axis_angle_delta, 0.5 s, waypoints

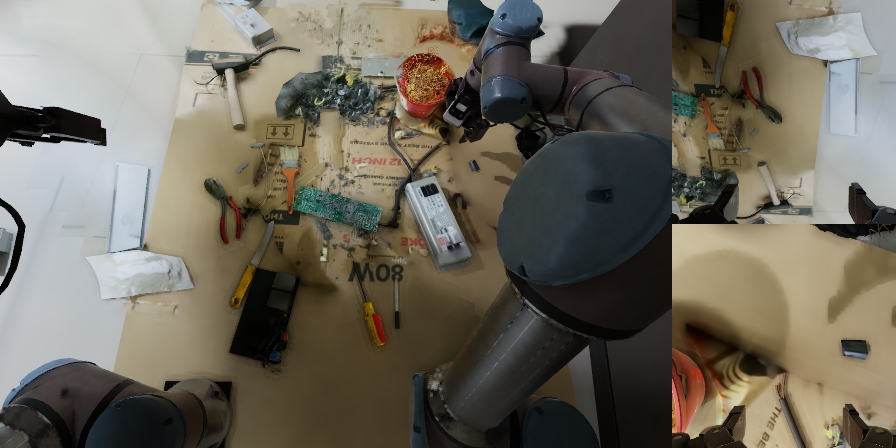R 655 -281 97, 8 1 -100, -93 -35 -8, 79. L 375 371 420, 46 2 -89, 0 100 2, 88. Camera 100 14 779, 39 1 -92, 1 -100 0

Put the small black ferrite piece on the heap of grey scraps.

right position: -5.0 -7.6 -5.5; rotation: -0.11 0.96 0.26 5.0; gripper: 7.9
